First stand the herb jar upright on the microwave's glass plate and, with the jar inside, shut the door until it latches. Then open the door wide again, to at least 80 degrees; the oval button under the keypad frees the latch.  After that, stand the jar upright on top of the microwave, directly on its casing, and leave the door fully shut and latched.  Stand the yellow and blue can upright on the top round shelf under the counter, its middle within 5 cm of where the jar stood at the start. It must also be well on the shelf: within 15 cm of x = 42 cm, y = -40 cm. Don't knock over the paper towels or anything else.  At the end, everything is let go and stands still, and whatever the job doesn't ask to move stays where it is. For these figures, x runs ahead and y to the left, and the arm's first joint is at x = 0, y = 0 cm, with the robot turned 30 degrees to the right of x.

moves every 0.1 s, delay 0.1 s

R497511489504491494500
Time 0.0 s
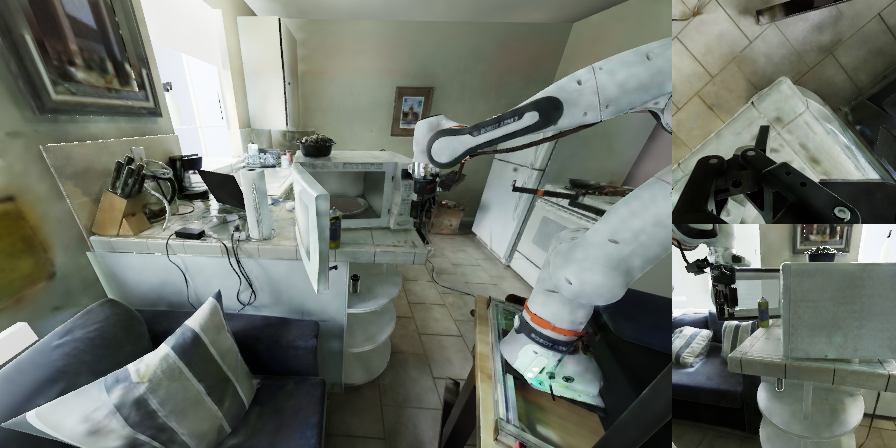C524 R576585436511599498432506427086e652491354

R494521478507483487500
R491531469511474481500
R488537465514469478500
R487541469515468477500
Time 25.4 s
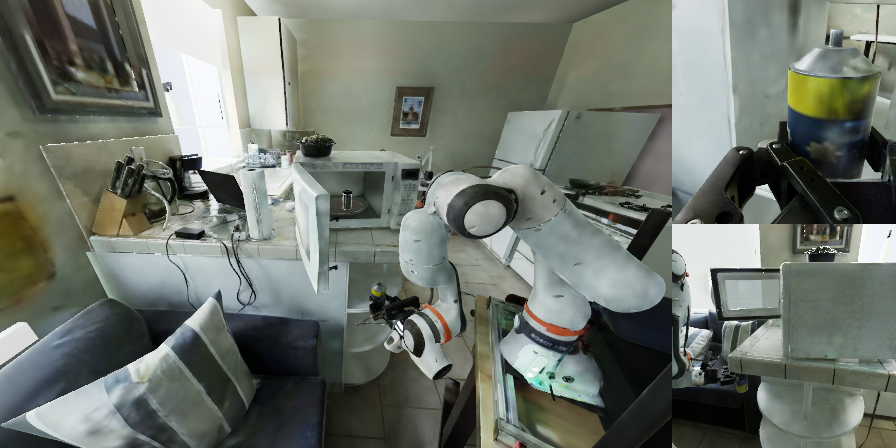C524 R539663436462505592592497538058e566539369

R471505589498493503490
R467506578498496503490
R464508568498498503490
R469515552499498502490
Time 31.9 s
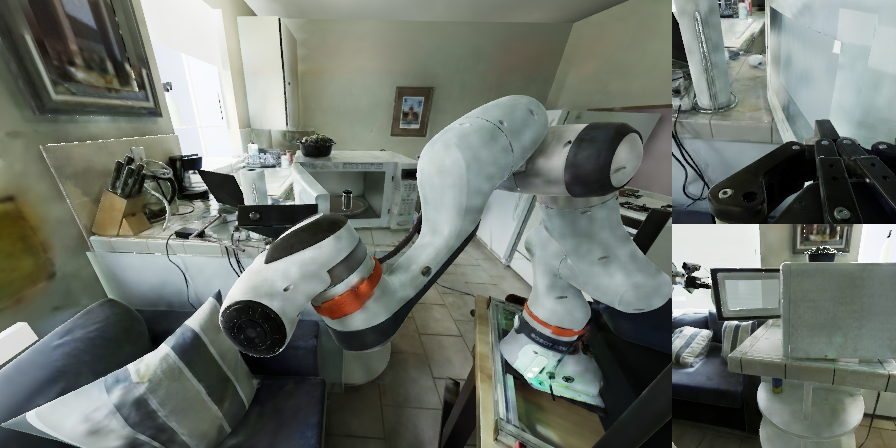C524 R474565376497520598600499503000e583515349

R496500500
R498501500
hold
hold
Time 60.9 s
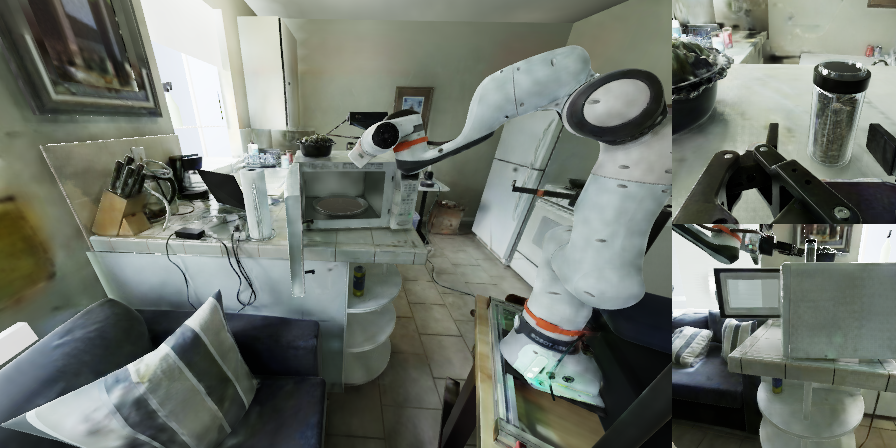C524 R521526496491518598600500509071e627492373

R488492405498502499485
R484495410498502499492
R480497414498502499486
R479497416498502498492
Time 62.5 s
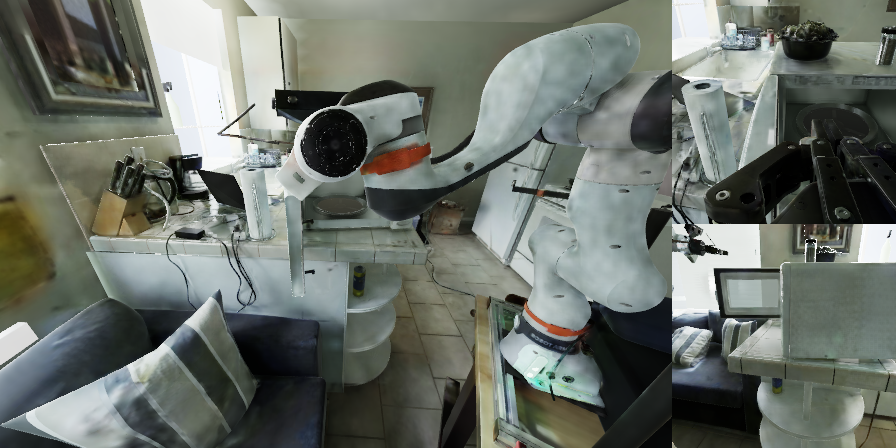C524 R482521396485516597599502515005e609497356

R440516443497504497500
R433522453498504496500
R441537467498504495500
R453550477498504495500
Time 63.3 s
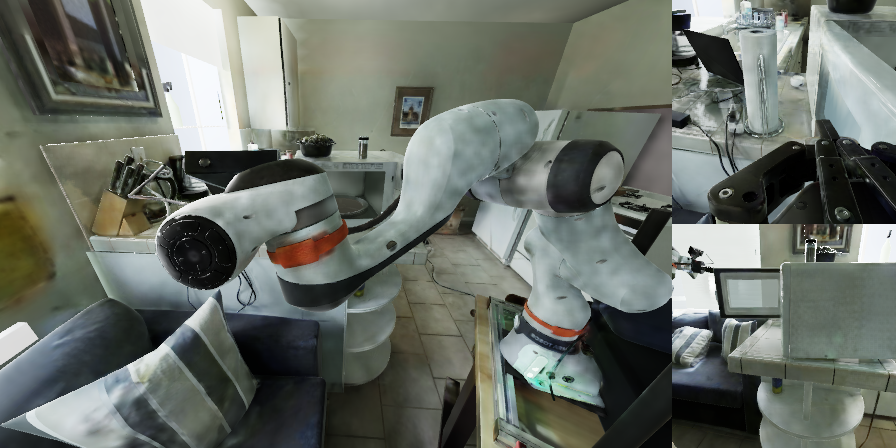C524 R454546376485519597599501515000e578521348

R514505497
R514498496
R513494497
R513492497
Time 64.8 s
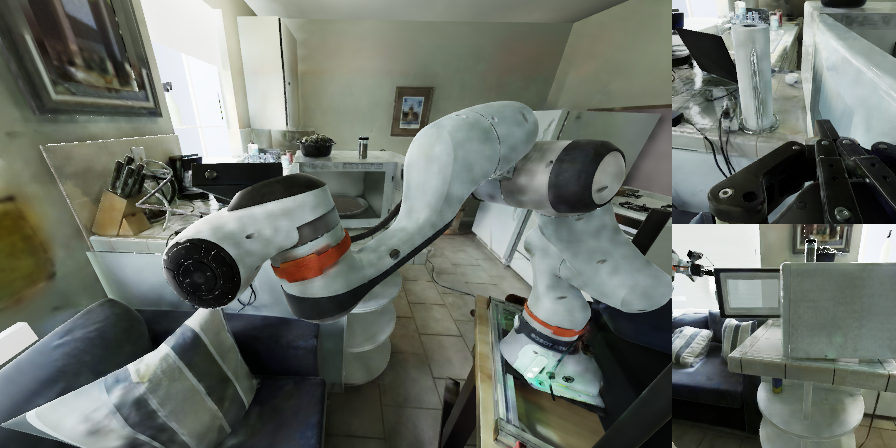C524 R456548375487519597599501513000e578520347

R503501499
R503501499
R503500499
R503500499
R502499499
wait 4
R511499503
R521499506
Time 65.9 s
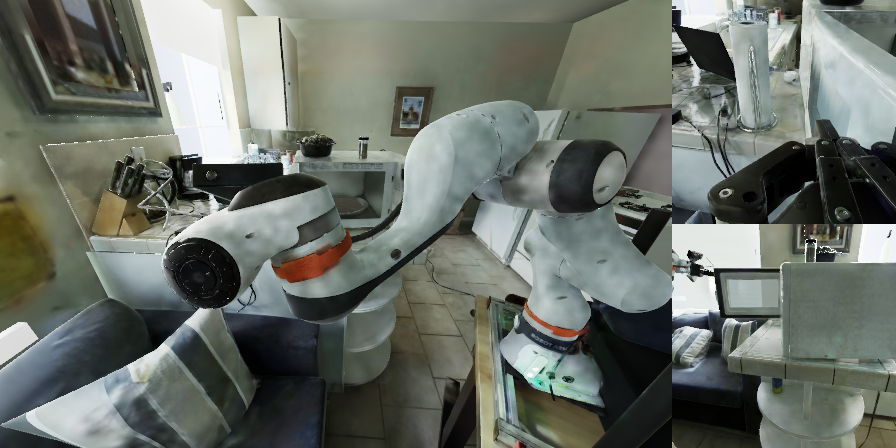C524 R457549375487520597599501513000e579520347

R529499509
R535498512
R543501516
R550505519
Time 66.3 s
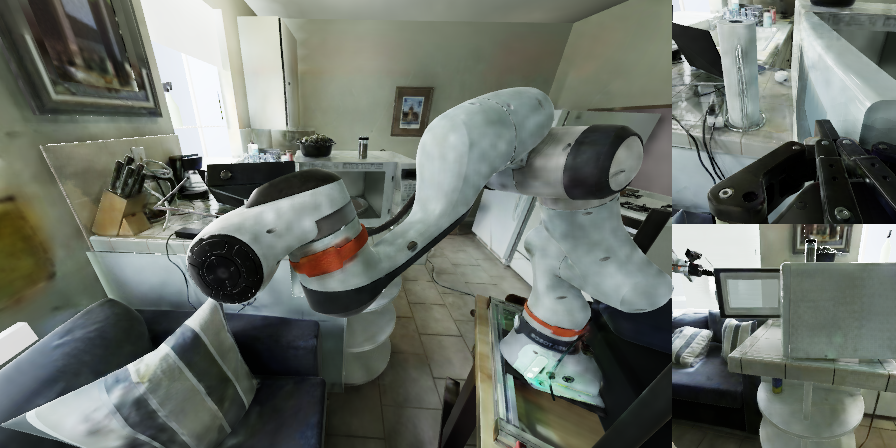C524 R464549377489520597599498512000e584514349

R561509523
R569511525500498503500
R578512529499497503500
R584512531499497503500
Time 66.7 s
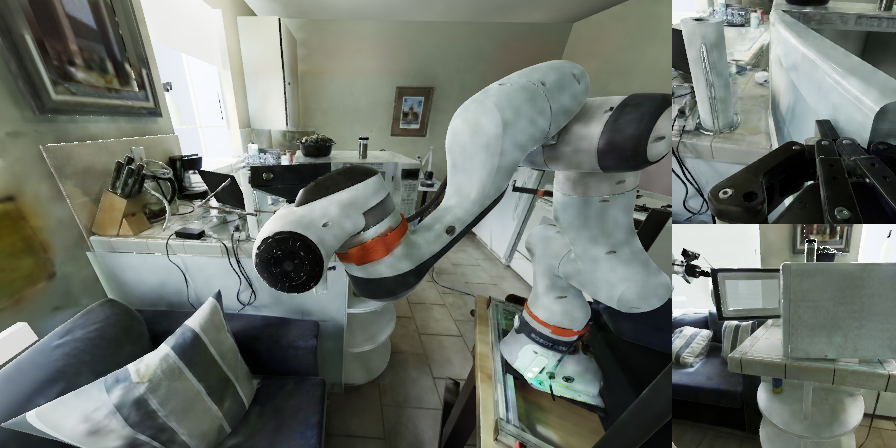C524 R481550383492519598600497509000e597504352

R586512536499496503500
R586512539499496503500
R582512545499496504500
R579512549499496504500
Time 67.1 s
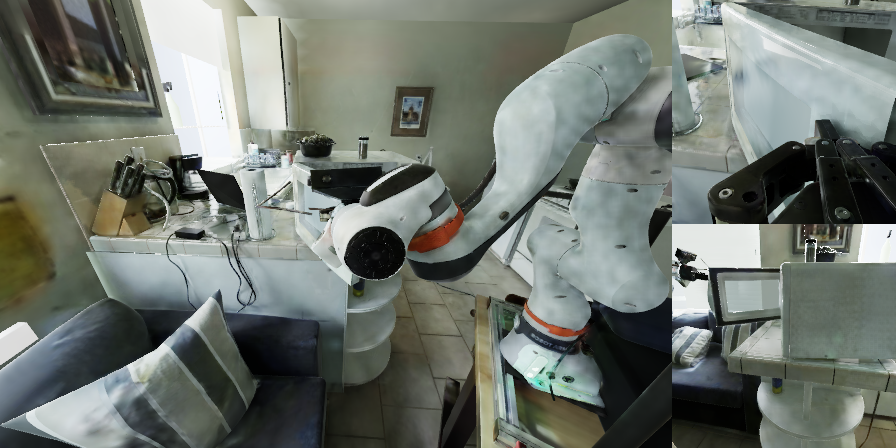C524 R505553394492519598600496509000e618494355

R574512554499496504500
R569511557499496504500
R562509562500496504500
R555507565501495504500
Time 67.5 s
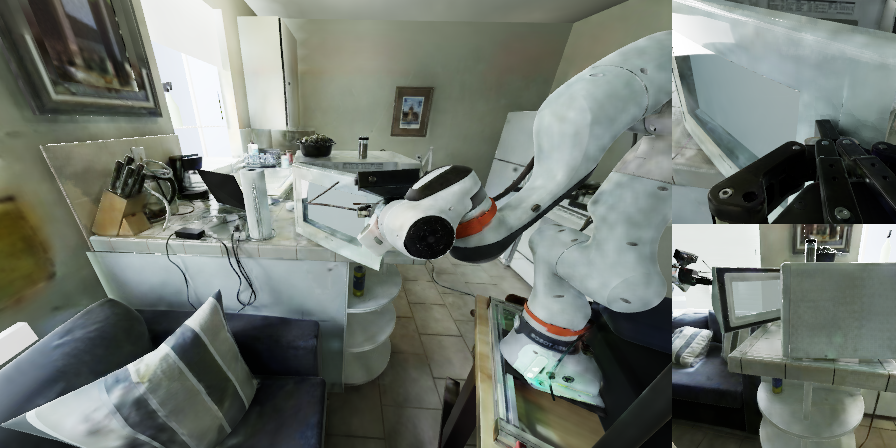C524 R528558411493521598600497508000e640491356

R547506569501495503500
R542506571501495503500
R535505574501495503500
R529505576502495503500
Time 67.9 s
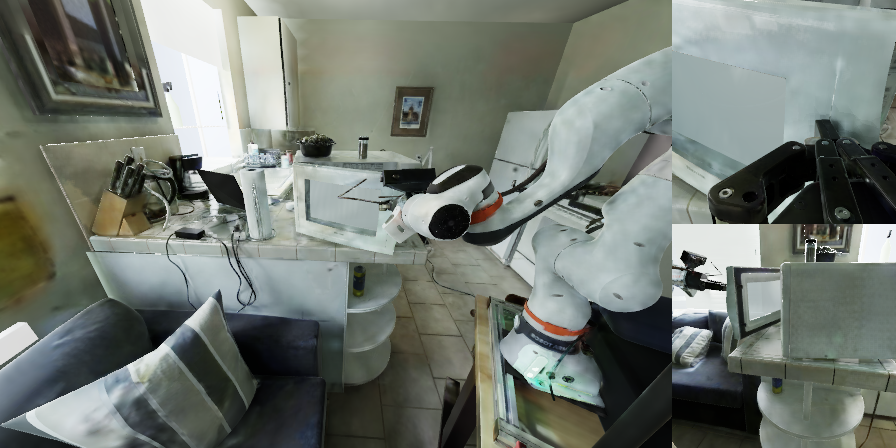C524 R544562433493521597600497508000e656492357

R522505576502495503500
R516506575502496503500
R508506568501496502500
R500506561501497502500
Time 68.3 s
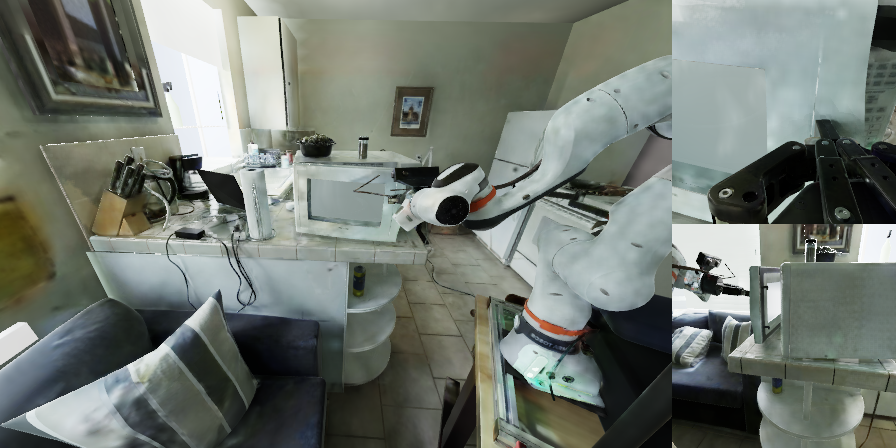C524 R555564456492521597600499509000e660493357

R490504552501497501500
R483502546502497501500
R479501540502496501500
R477500536502496501500
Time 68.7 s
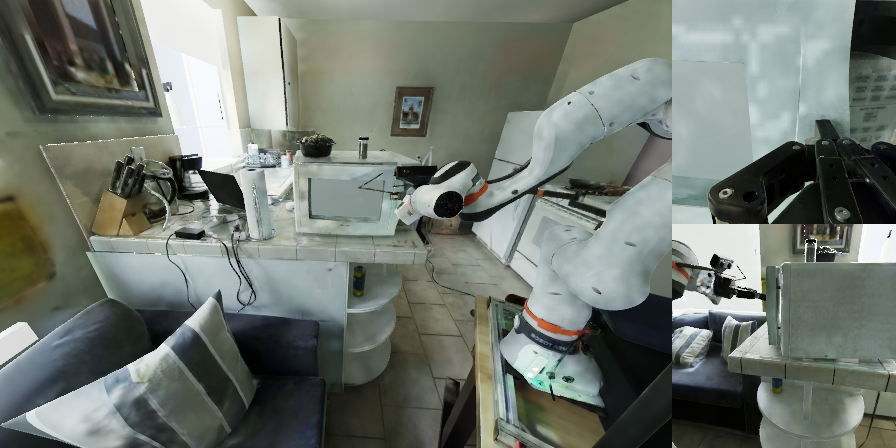C524 R559566469492521598600500508000e657492359

R478499530501496500500
R480498525501496500500
R481498523501496501500
R483497524502497501500
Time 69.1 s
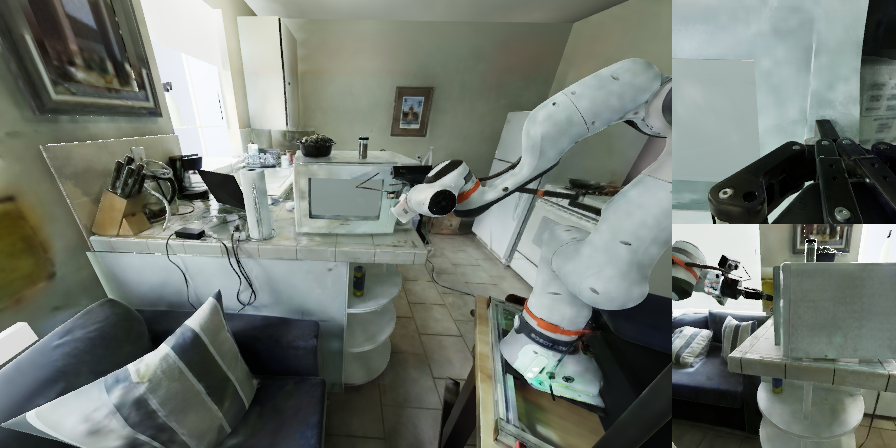C524 R557567474491521597600500509000e652491362

R483497526502497501500
R483496527502497500500
R483496528502497500500
R482496529502497500500
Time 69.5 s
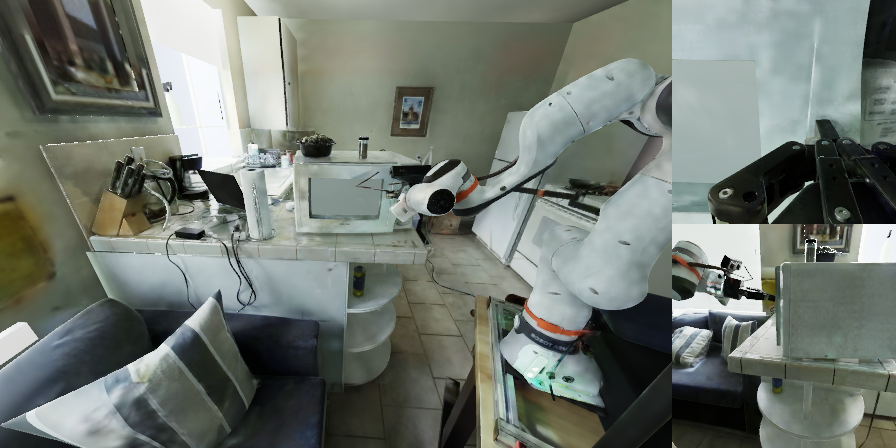C524 R557567476491521597600500509000e651491362

R482496529502497500500
R482496529502497500500
R482496525502497500500
R482496521502497501500
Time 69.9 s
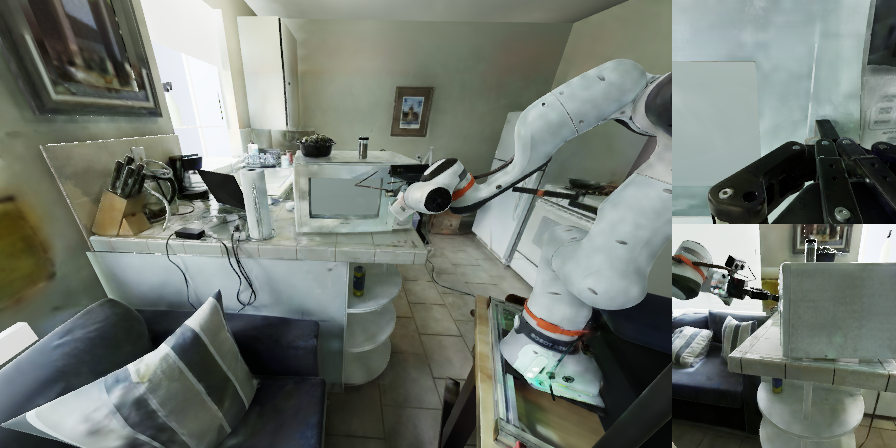C524 R557567480492521597600500509000e649491364

R500500500500500500500
R500500500
R501500495
R500498496
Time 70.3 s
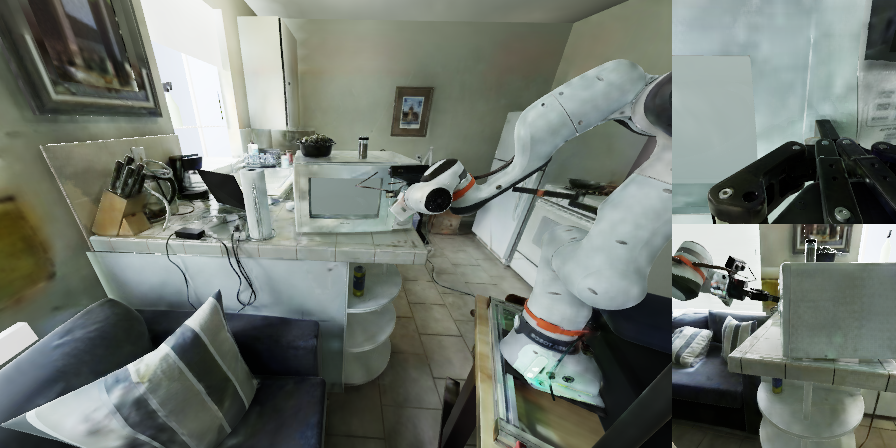C524 R558568480492522597600499508000e649491364

R498496496
R493489481
R489484466
R488478446502499500527
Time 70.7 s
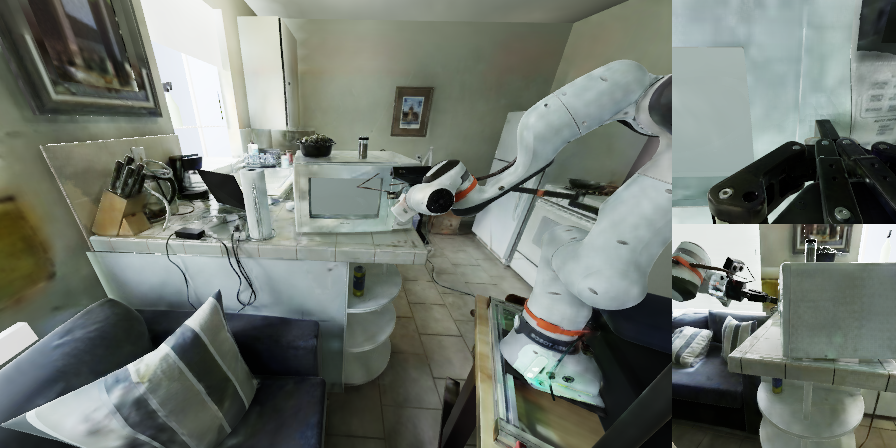C524 R559569477492523597600500508000e651491363

R489475433502499499527
R495476434502499498540
R500477439502499498540
R503481453503499498540
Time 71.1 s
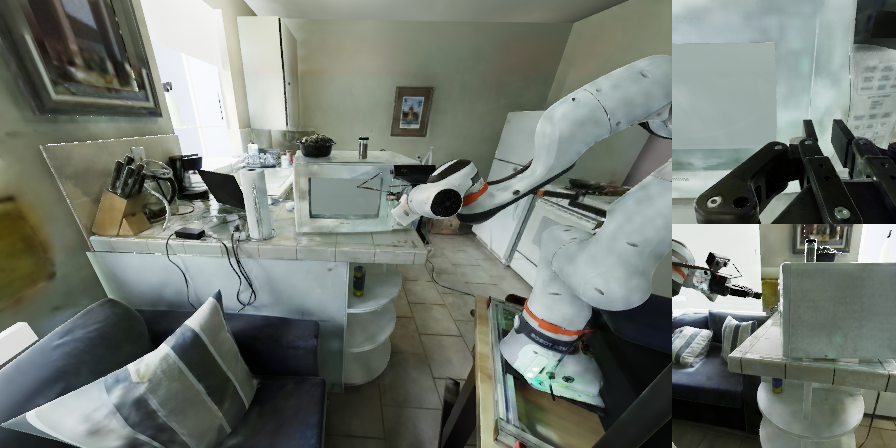C524 R555565460493524597600501507024e658492358

R504484464503499499540
R502487478503499499540
R500489489502499498540
R498490495502499498533
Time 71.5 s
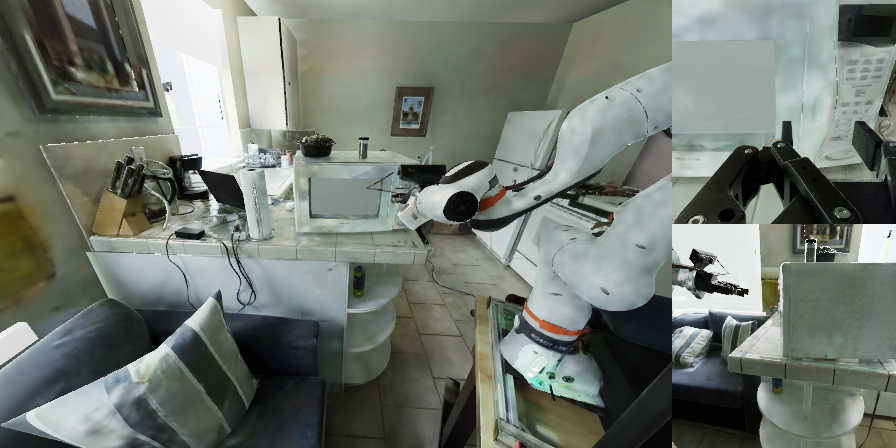C524 R557562449492523597600501507057e666495354

R496491498502499498524
R494491498502499499516
R494492499502499499508
R494491499
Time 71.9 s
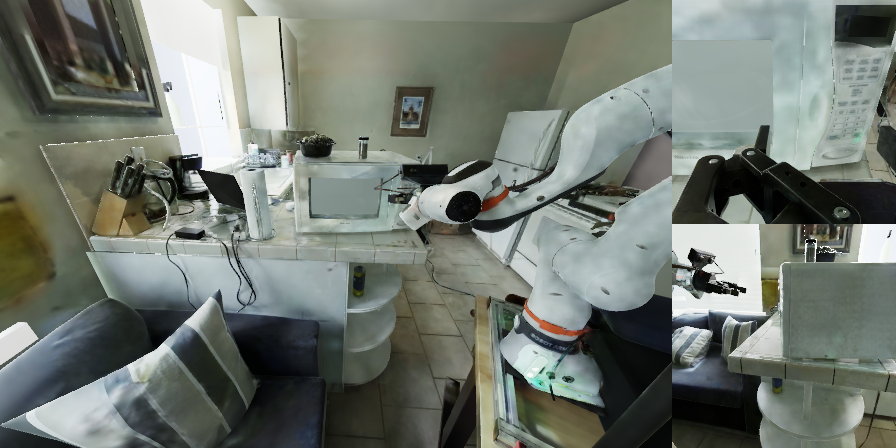C524 R558562449492523597600501508086e667495354

R494491499
R494491499
R494491499
R494492499
R494492499
R495493500
R495494500
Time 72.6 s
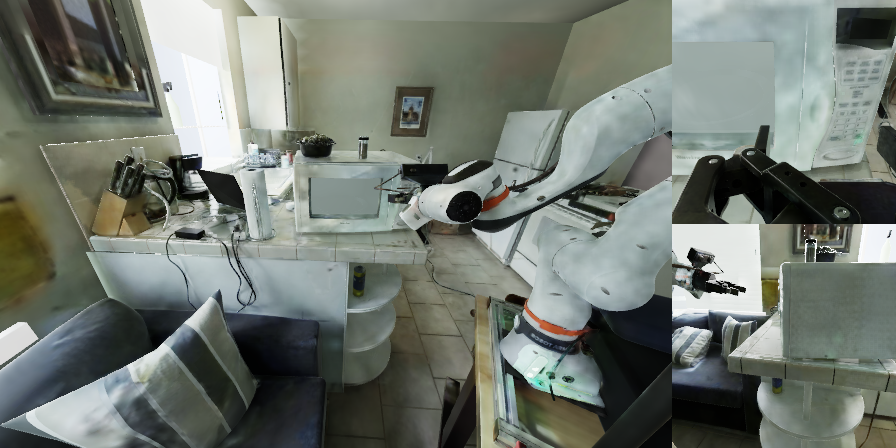C524 R558562448492523597600501508086e667495354

R496494501
R496495501
R496495501
R496496501
R496496501
R497496501
R497496502
R497496502
R497496502
R497496502
R497496502
R497497501
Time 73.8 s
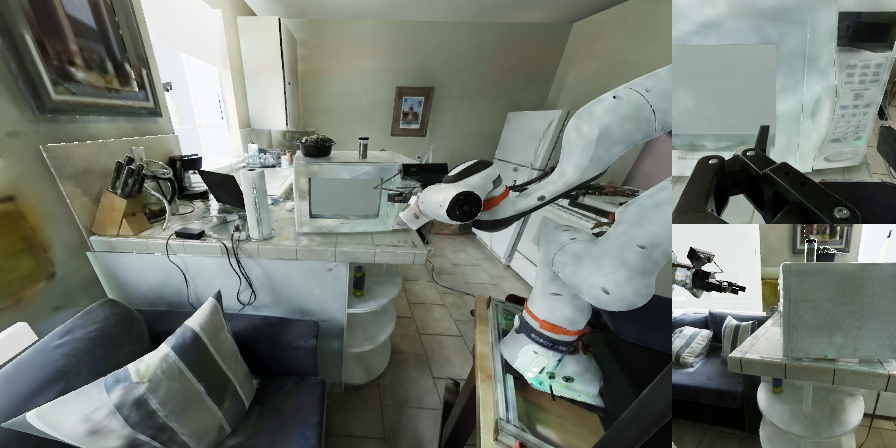C524 R557561448492522597600500508086e667495353

R497498501
R498500501
hold
hold
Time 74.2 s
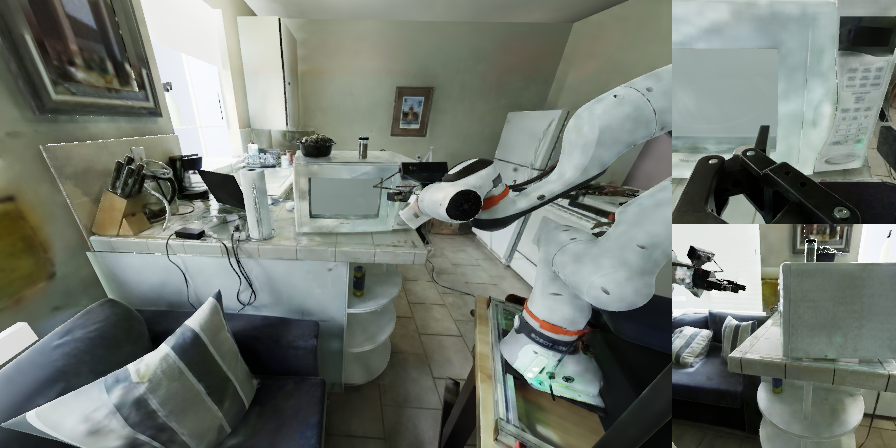C524 R557560448491521597600500509086e667495353

hold
hold
hold
hold
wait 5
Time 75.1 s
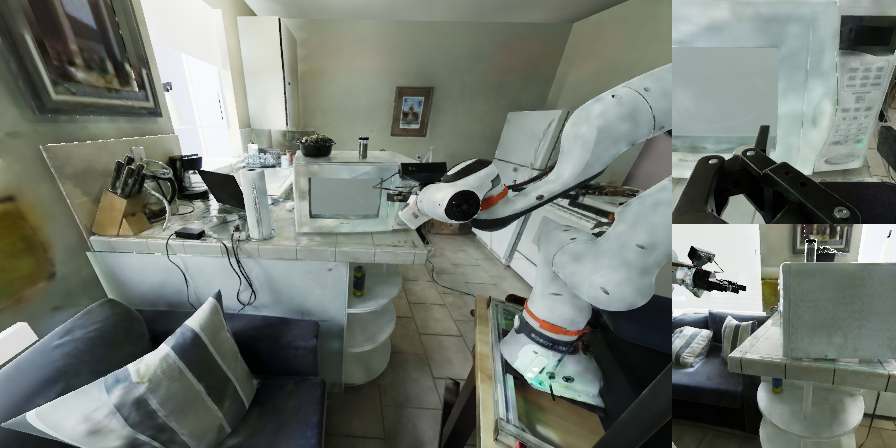C524 R556560448492521597600500508086e667495353

hold
hold
hold
hold
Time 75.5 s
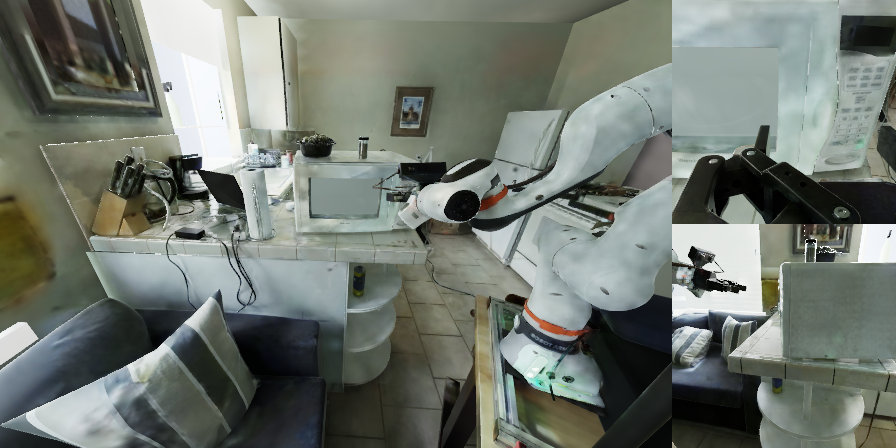C524 R556560448492521597600500508086e666495353

done
